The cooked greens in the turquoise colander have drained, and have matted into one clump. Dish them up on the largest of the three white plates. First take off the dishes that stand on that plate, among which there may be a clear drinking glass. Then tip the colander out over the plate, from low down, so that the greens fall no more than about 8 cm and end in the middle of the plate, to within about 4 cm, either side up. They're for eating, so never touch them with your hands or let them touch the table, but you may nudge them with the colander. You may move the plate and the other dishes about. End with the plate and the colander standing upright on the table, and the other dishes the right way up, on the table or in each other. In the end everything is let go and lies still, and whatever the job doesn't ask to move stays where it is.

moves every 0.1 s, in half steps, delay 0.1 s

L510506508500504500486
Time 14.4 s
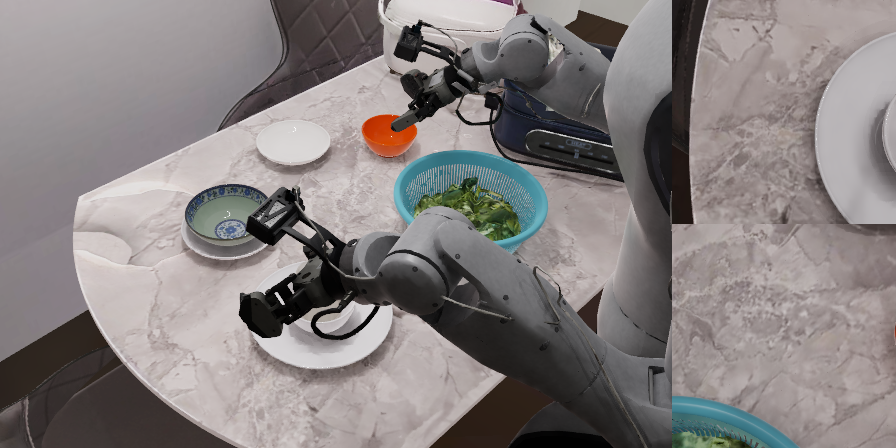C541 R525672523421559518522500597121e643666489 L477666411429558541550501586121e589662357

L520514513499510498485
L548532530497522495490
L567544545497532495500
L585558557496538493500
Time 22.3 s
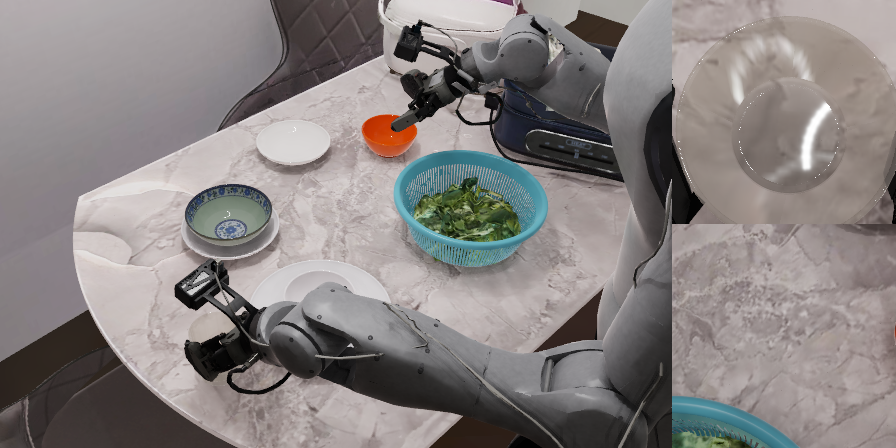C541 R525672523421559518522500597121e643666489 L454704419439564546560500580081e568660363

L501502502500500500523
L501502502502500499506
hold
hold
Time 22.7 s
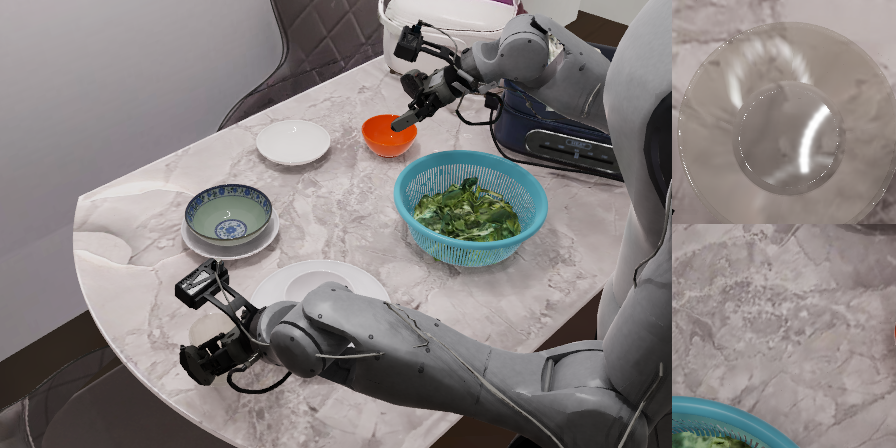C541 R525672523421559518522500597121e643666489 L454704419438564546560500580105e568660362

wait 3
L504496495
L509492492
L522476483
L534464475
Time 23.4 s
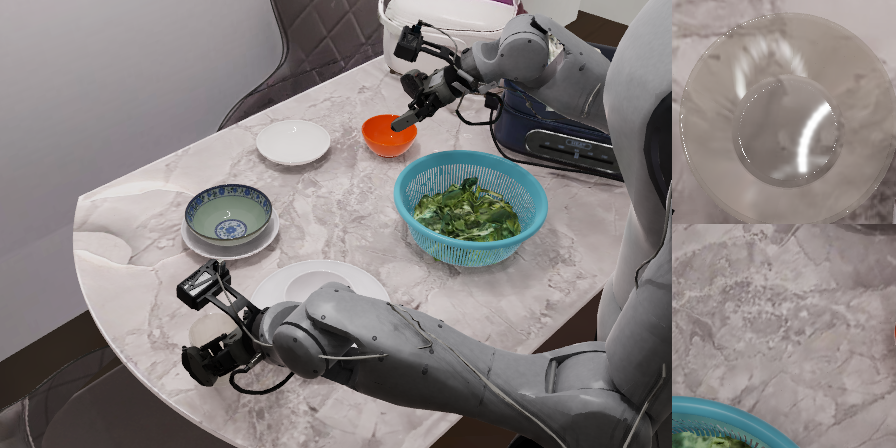C541 R525672523421559518522500597121e643666489 L457702418439564546560500580105e571661361

L542454465
L547452462
L535462470
L523476480
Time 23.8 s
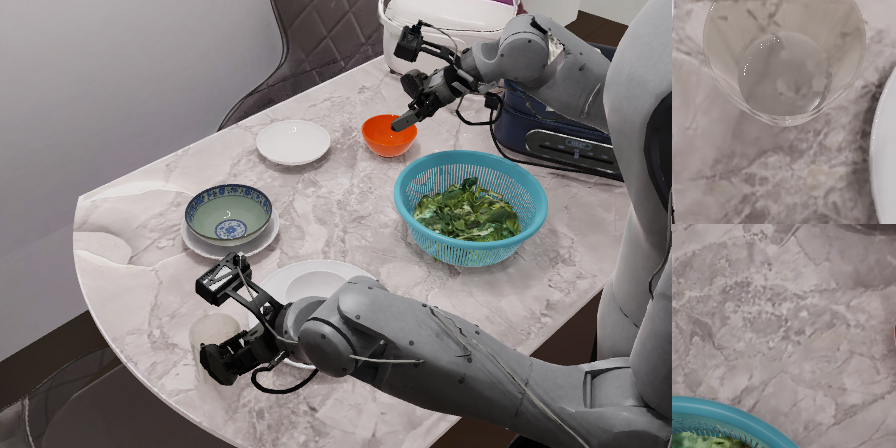C541 R525672523421559518522500597121e643666489 L465693412438564546559500580105e577662357

L511488491
L504496495
hold
hold
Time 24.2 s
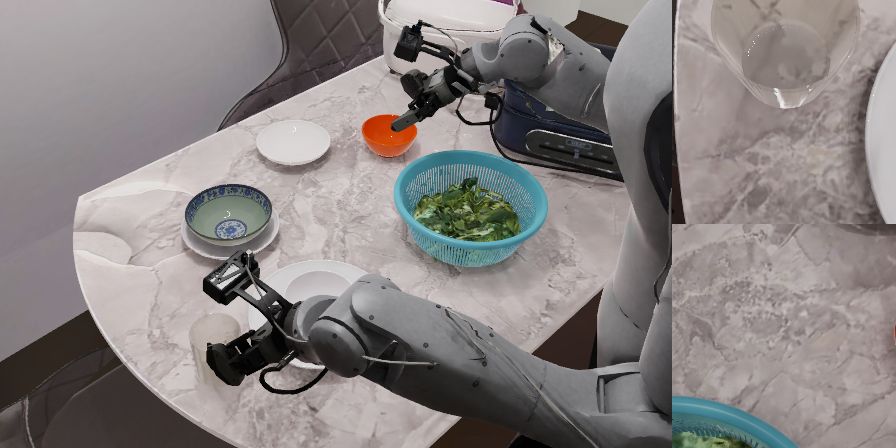C541 R525672523421559518522500597121e643666489 L466692411438564546560500580105e579662356

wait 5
L509500506501504497460
L517502511500506493460
L538504525502510484460
L556504538505516478460
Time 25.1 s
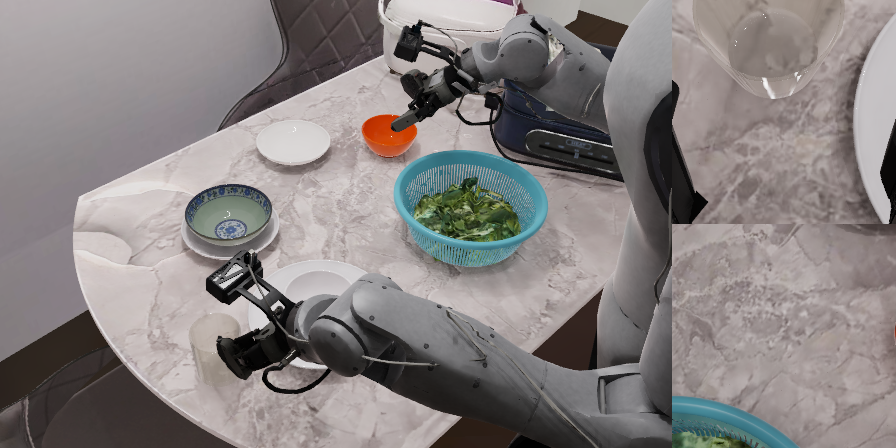C541 R525672523421559518522500597121e643666489 L470693413445568548563496578064e579662356

L568508553507520474461
L570512560508522471474
L556516557506518477489
L537518545505512485500
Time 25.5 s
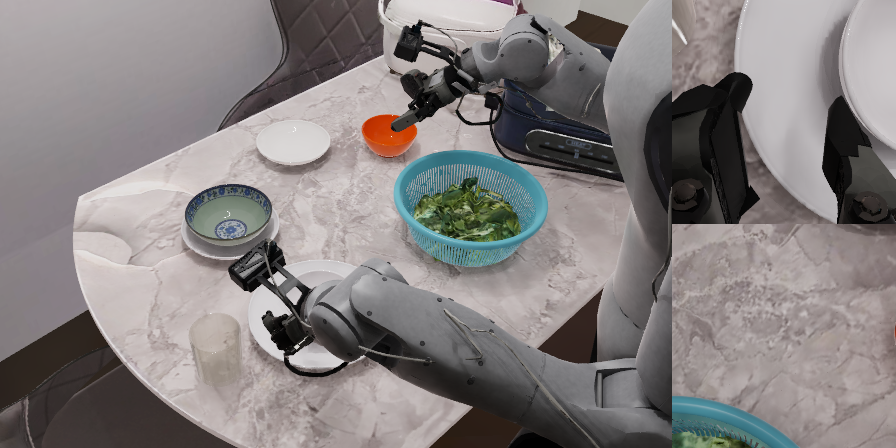C541 R525672523421559518522500597121e643666489 L484696423465574558571480568025e578662358

L521518532503508491500
L506514520502504496500
L499508510
L500502507e493498493
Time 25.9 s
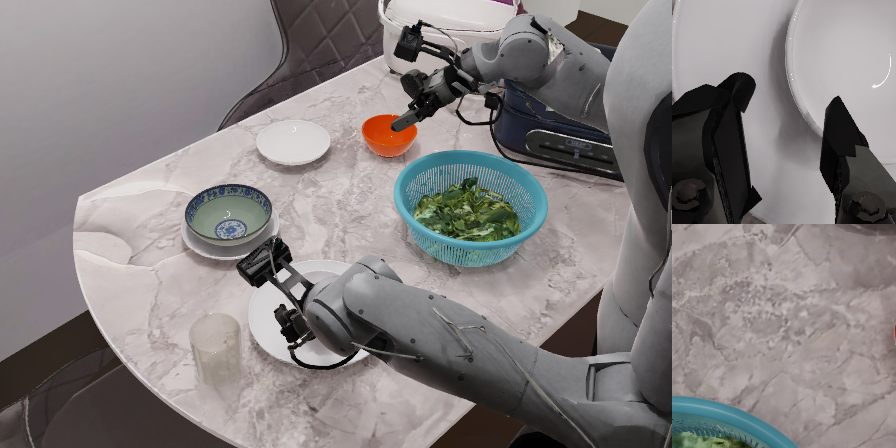C541 R525672523421559518522500597121e643666489 L486698427470574560572477565025e577662359

L499500506e495498492
hold
hold
hold
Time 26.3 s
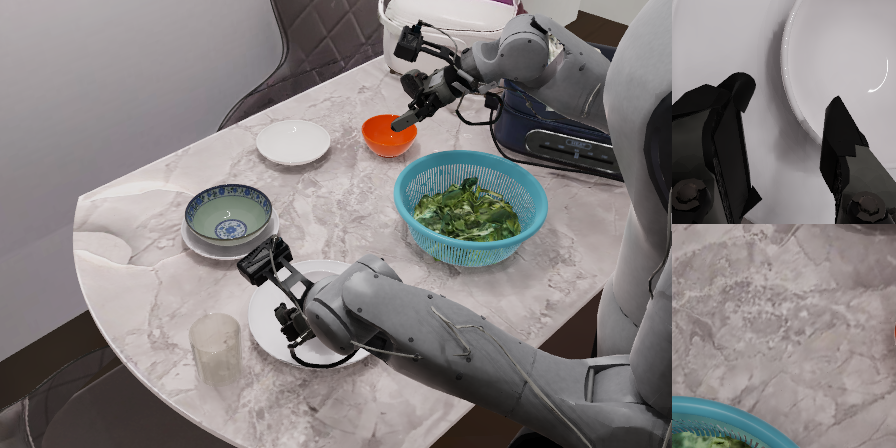C541 R525672523421559518522500597121e643666489 L486698428470574560572476565025e577662359

L496506505
L495512510
L492522517
L488530525
L489530527
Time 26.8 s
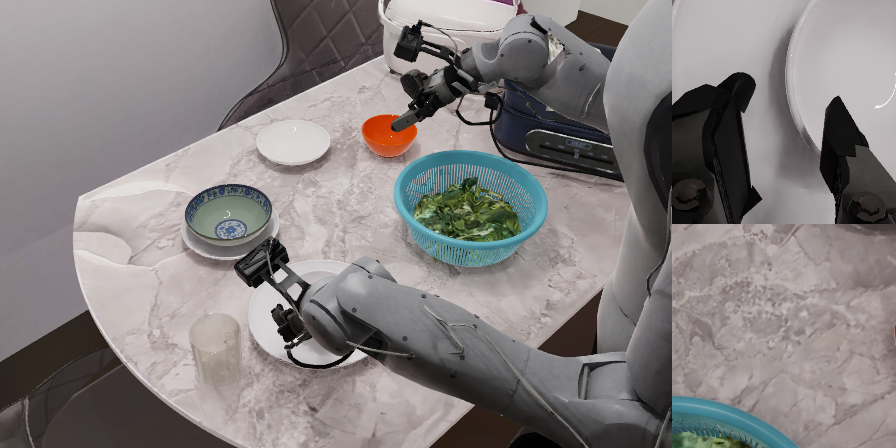C541 R525672523421559518522500597121e643666489 L484702430470574560572477565025e575662360

L492528524
L495520518
L496514512
L497504507500500500476
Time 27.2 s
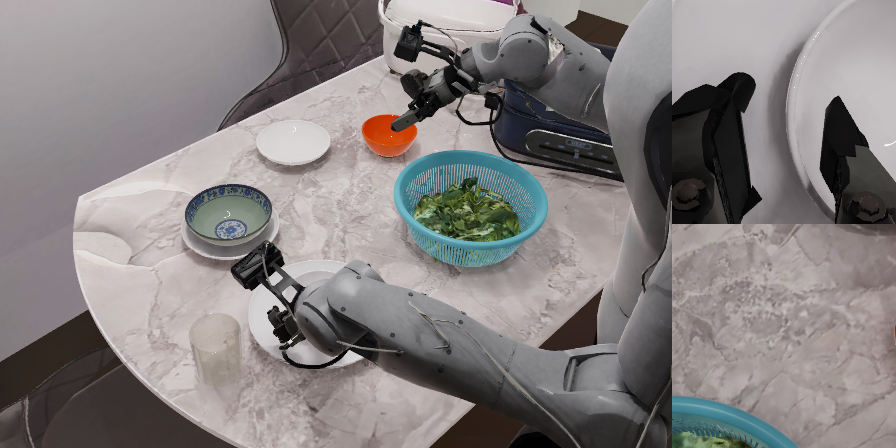C541 R525672523421559518522500597121e643666489 L483706434470574560572476565025e573661362

L501500504500500500476
L501500502500500500487
hold
hold
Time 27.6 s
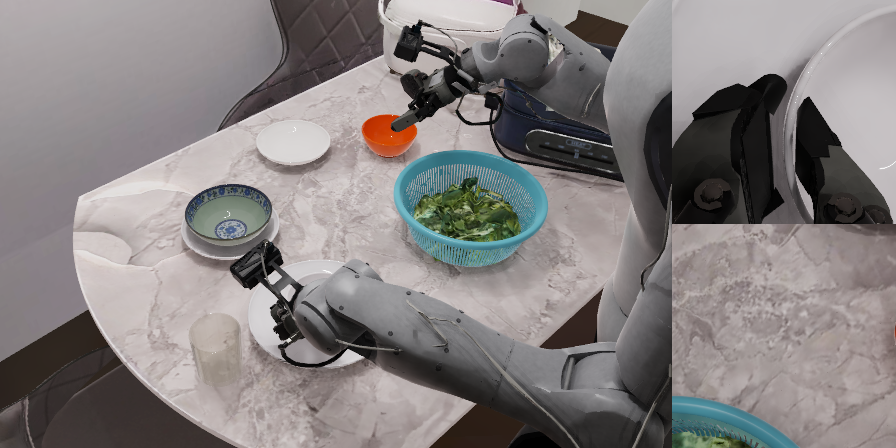C541 R525672523421559518522500597121e643666489 L482706434470574560572476565004e573661363

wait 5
L500494500
L500486500
L501462502
L499440503
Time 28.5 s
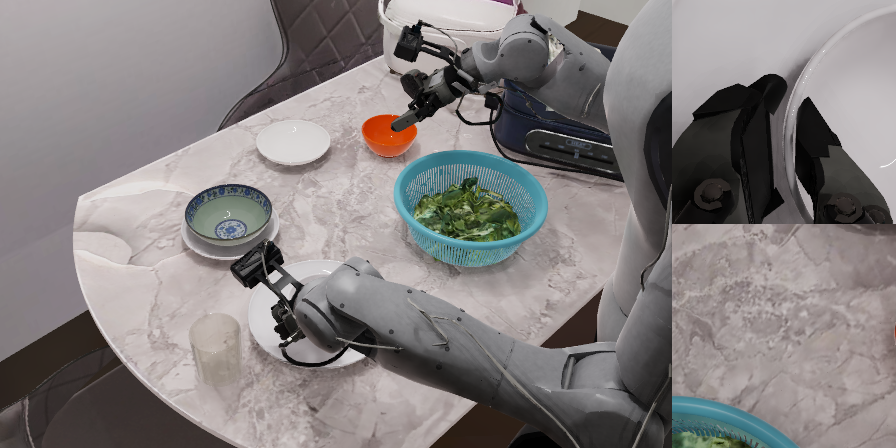C541 R525672523421559518522500597121e643666489 L483706434471575559572477565004e573661363

L494440506
L493452504
L495472503
L495482503
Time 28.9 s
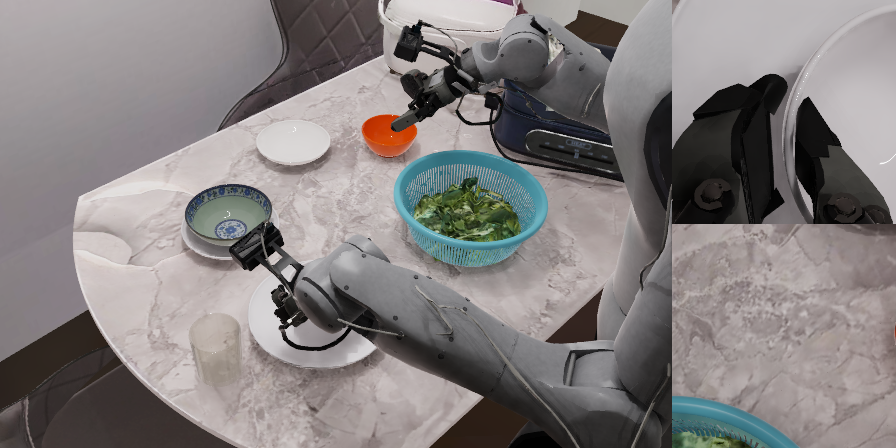C541 R525672523421559518522500597121e643666489 L483697434471575559572477565004e572661363

L498490504
L496490505
L498492504
L497492502
L497494502
L498496501
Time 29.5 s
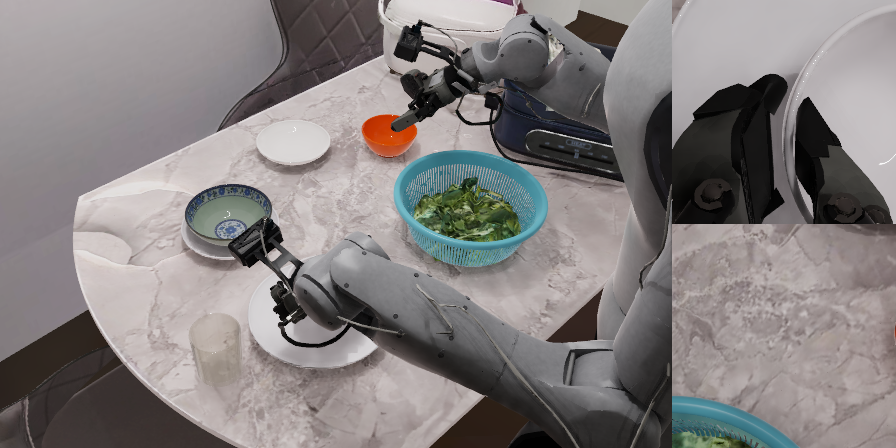C541 R525672523421559518522500597121e643666489 L483696434471575560572476565004e572661363

hold
hold
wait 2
L501502490
L500502478
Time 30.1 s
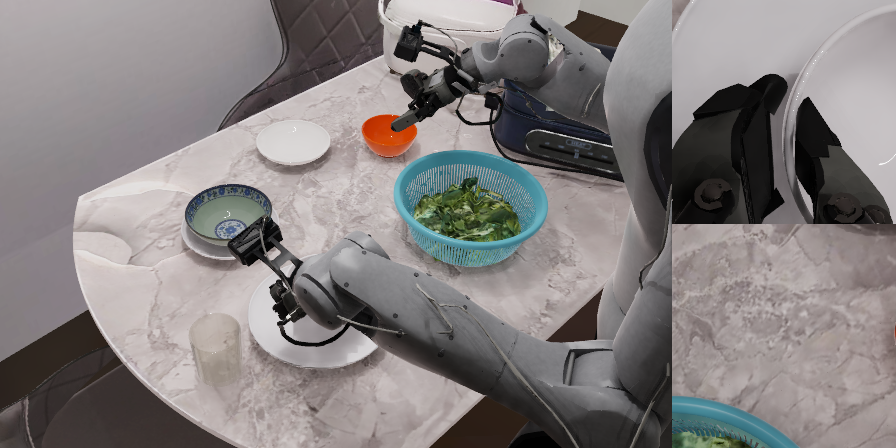C541 R525672523421559518522500597121e643666489 L483695434470574560572476565004e573661362

L501504447
L505506423
L506512396
L507512386e520488418
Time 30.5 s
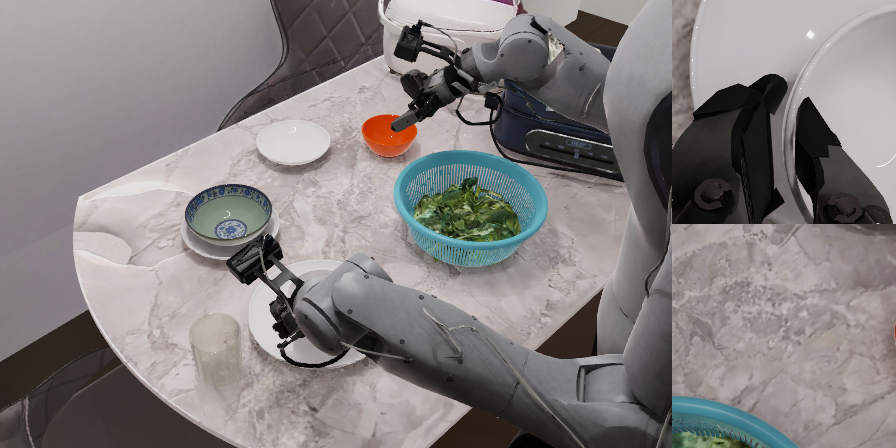C541 R525672523421559518522500597121e643666489 L484696421471573561573476564004e575661355

L507512379e520482413
L507512379
L507520393
L504526404
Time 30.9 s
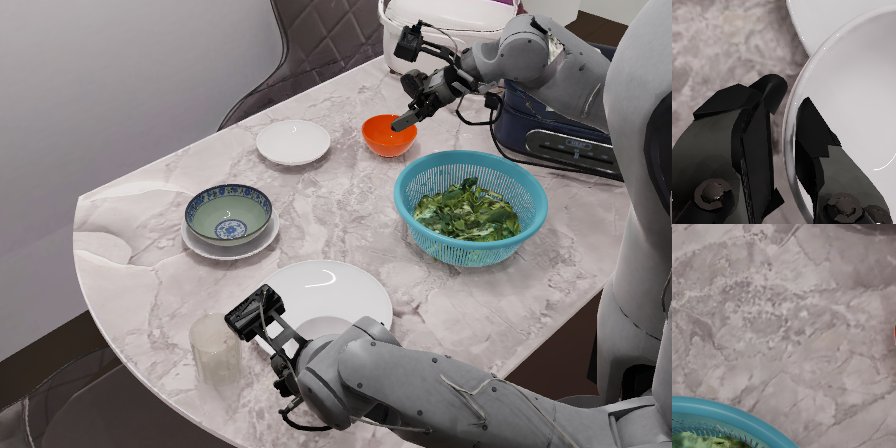C541 R525672523421559518522500597121e643666489 L485698399470574561573476564004e580658342

L505538435
L503544457
L504540481
L502534489e499496491
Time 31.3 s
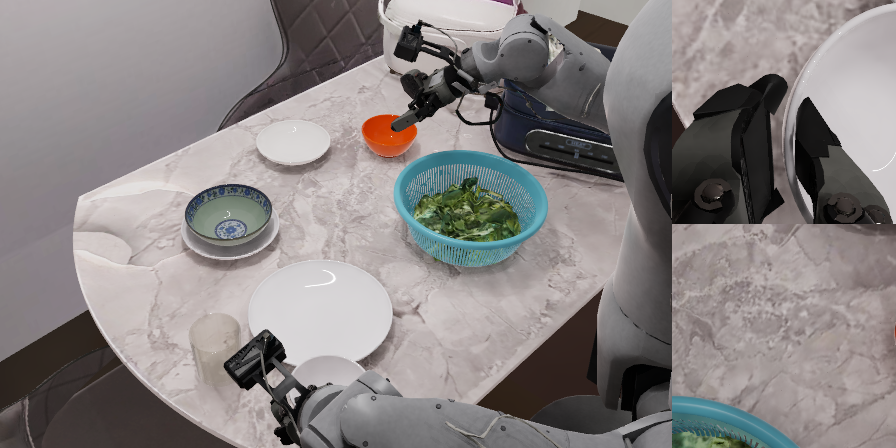C541 R525672523421559518522500597121e643666489 L485705390470574560572476565004e582656338

L501522497e496496491
L504518495
L502508496
L502506496
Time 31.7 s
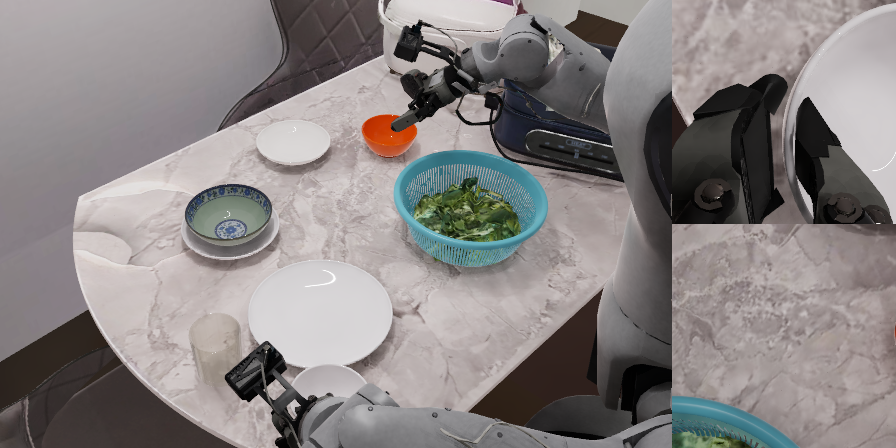C541 R525672523421559518522500597121e643666489 L485707390470574561572476565004e582656337

L502506496
L502506496
L502506496
L502506496
L502506496
L502504496
L502504496
L501504497
L501504497
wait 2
L502502499499500498522
L502502499499500498522
L498496504501500502517
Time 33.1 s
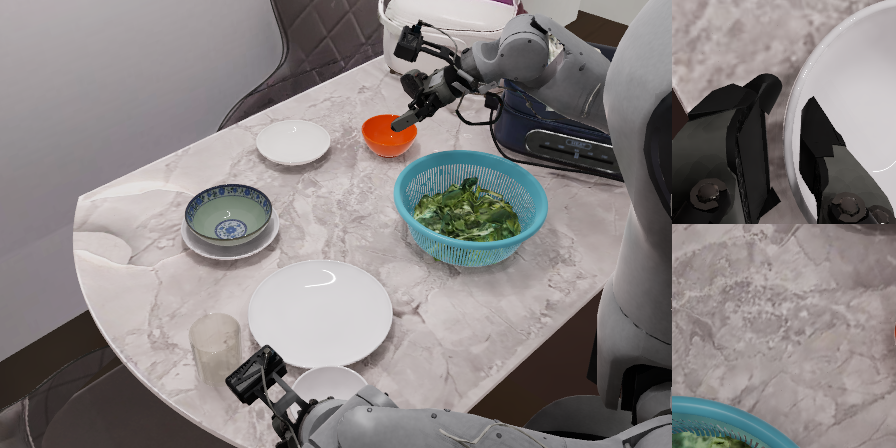C541 R525672523421559518522500597121e643666489 L486709389471575559572476565021e582656337

L498494504
L499496503
L499496503
hold
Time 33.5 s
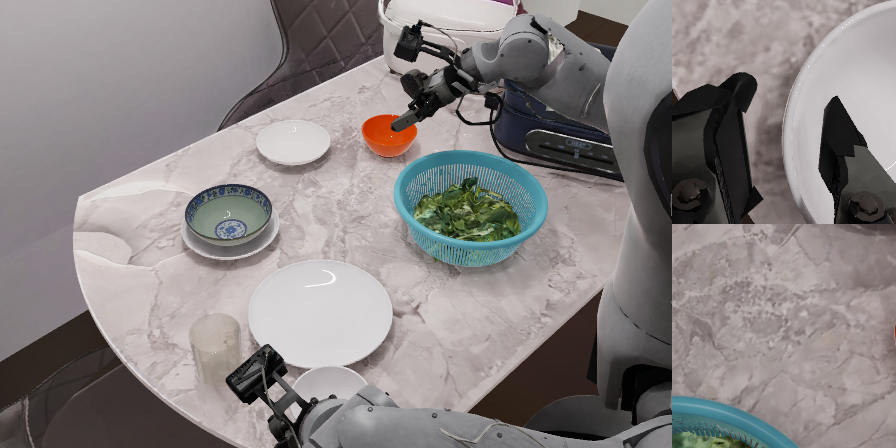C541 R525672523421559518522500597121e643666489 L486708389470575560572477565024e582656337

L501494497
L501492494
L507480481
L511468473
L513462465500500500540
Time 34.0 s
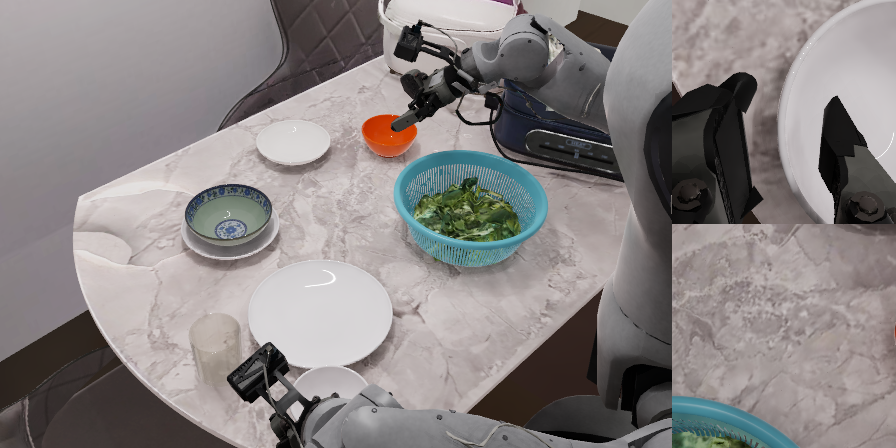C541 R525672523421559518522500597121e643666489 L487704387471574560572476565024e583655335

L516462466500500500540
L512472471498500501537
L509480480498500501518
L503490491499500498507
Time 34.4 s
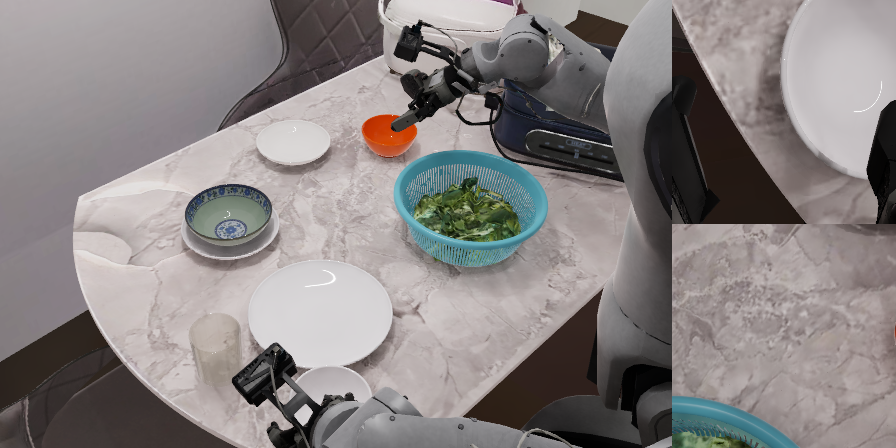C541 R525672523421559518522500597121e643666489 L490698382471574560572476565071e586653331

L499496496e500492488
Le499494491
hold
hold
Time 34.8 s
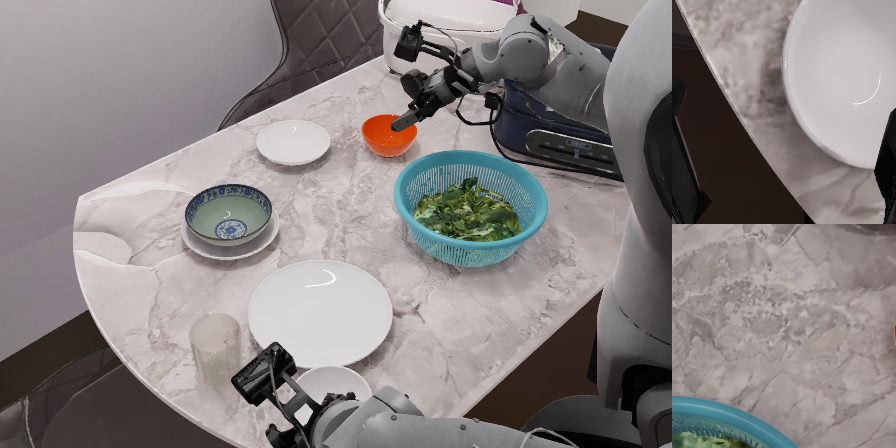C541 R525672523421559518522500597121e643666489 L489697381471574560572476565071e586652329

hold
R513504501497498499460
R527508501493498497460
R563520509488496493460
